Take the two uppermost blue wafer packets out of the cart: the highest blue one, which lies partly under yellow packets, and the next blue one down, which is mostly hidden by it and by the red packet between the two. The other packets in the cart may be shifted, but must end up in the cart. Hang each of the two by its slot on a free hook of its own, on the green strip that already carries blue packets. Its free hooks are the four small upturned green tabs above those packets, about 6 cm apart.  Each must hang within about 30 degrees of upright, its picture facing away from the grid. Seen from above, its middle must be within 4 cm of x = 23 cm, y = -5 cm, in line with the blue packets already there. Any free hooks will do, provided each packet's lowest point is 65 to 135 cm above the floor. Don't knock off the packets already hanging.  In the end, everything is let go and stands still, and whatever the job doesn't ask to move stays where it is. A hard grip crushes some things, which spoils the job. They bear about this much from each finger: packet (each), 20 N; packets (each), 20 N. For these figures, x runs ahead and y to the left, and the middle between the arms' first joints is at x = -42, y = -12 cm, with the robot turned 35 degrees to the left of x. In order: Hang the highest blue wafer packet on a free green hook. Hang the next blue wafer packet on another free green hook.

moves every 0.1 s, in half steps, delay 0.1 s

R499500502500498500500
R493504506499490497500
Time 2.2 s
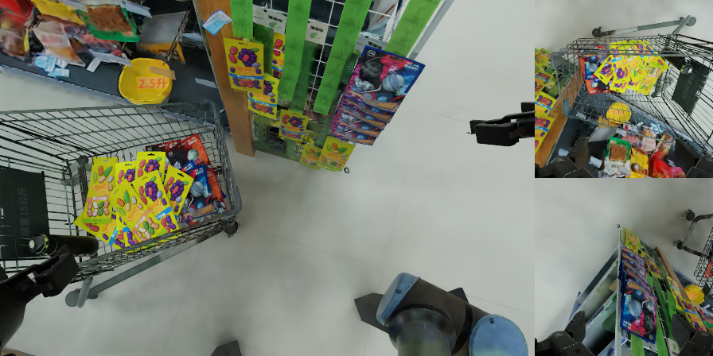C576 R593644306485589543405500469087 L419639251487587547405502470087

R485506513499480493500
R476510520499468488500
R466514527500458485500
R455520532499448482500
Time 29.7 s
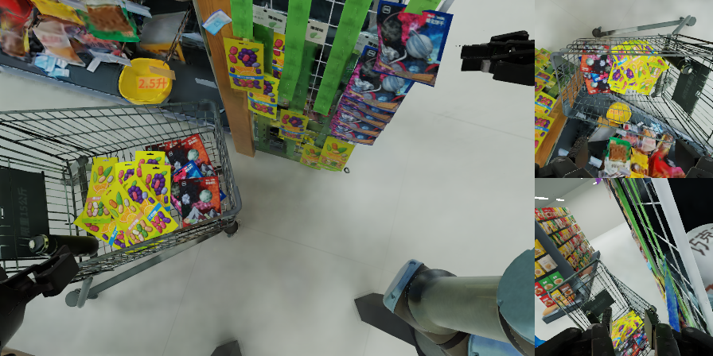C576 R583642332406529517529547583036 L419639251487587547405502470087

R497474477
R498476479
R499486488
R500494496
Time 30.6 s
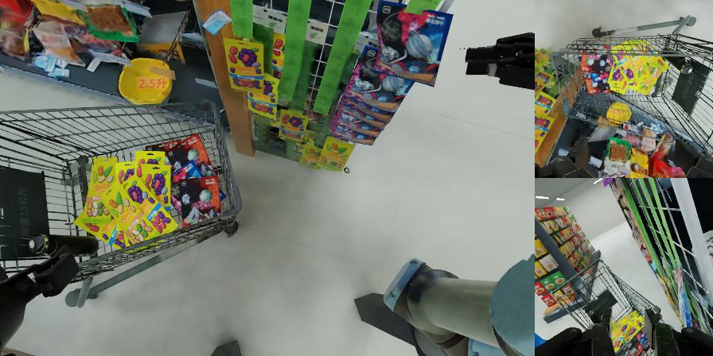C576 R581638328406530515529547583036 L419639251487587547405502470087

R413520485492478483500
R389528479490472478500
R369530470490470474500
R354532463492468470500
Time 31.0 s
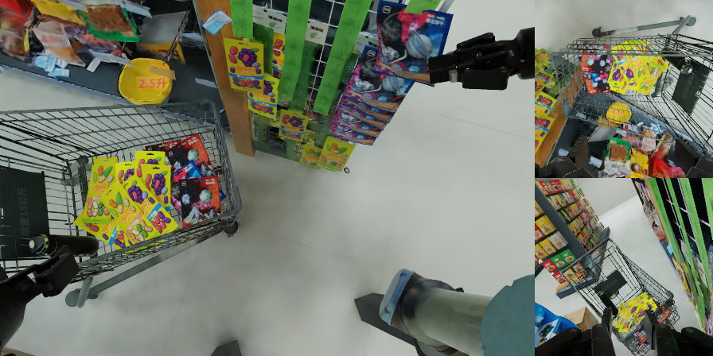C576 R562643325410543498521549585036 L419639251487587547405502470087

R344528457495468467500
R337526449498470466500
R334518441501472468500
R333512432507478470500
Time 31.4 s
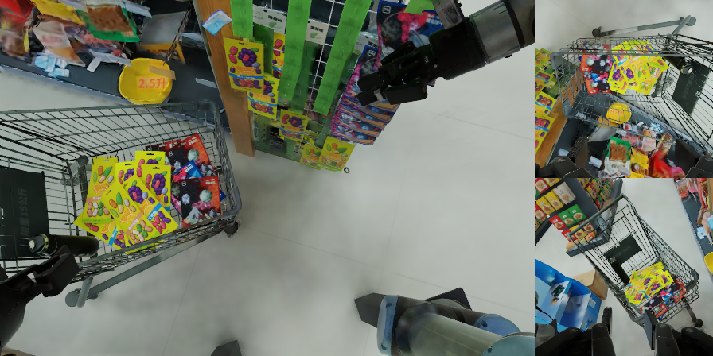C576 R533647316423560481514546587036 L419639251487587547405502470087

R338504425510480474500
R348498423512486477500
R360492422512488483500
R378488426512492488500
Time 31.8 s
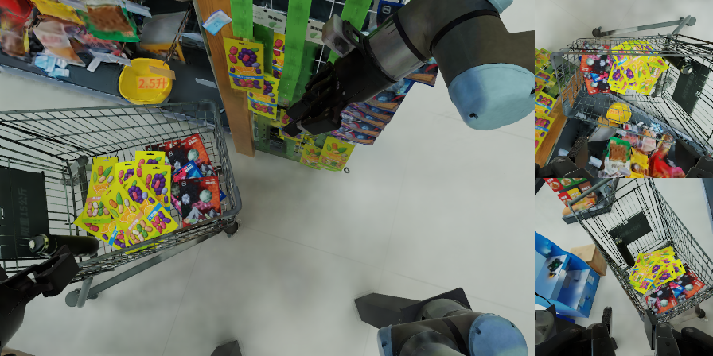C576 R504647302435573478511538592036 L419639251487587547405502470087

R399486431510494493500
R426488445509496495500
R455492464505498498500
R481498483
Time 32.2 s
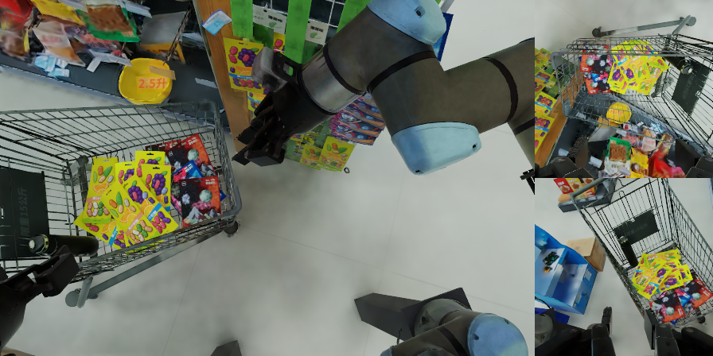C576 R489645292439576480510532594036 L419639251487587547405502470087

R496500494
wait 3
R498504505
R487522518496504494500
R474548539492510488500
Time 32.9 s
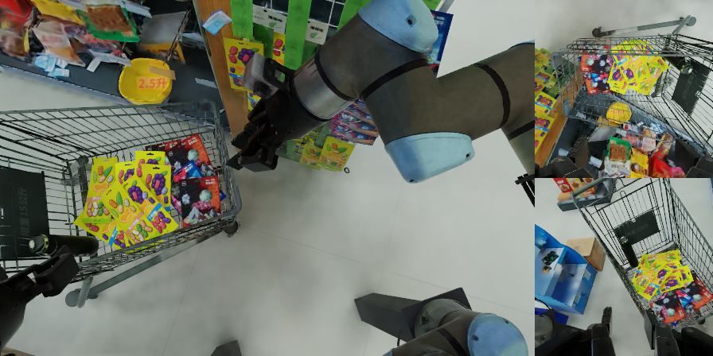C576 R488646292439577480510533594036 L419639251487587547405502470087

R458576560487514481500
R445604574485520476500
R432632583484524471500
R422658586485528469500
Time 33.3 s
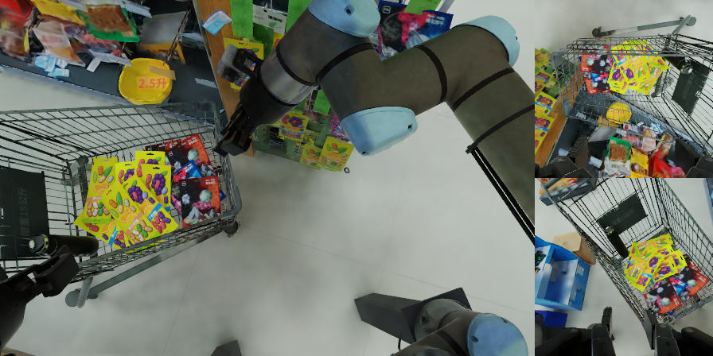C576 R478664304448583480527538589036 L419639251487587547405502470087

R411682585486530467500
R406704578487534466500
R403724566490538465500
R406738552491540465500
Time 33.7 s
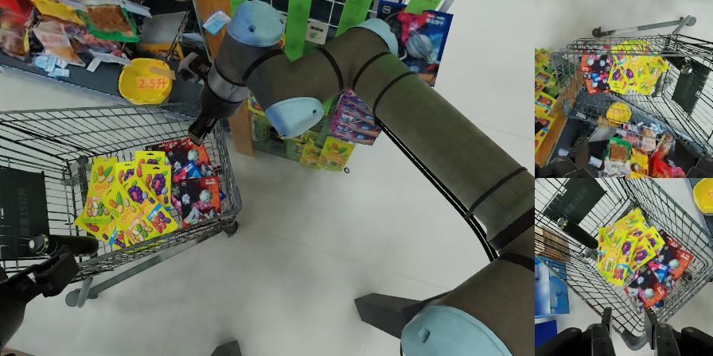C576 R462700319463591482553536577036 L419639251487587547405502470087

R411744537495540467500
R420742521499538469500
R431732507501536472500
R443716494503532475500
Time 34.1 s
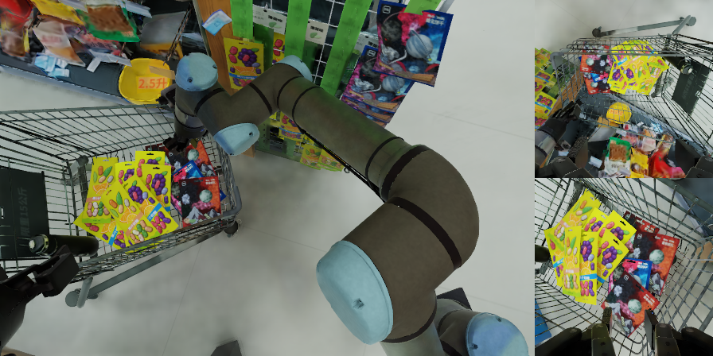C576 R446744324479597488576524560036 L419639251487587547405502470087

R455694489505530480500
R467662485505524485500
R478622486505518489500
R489574491501510492500
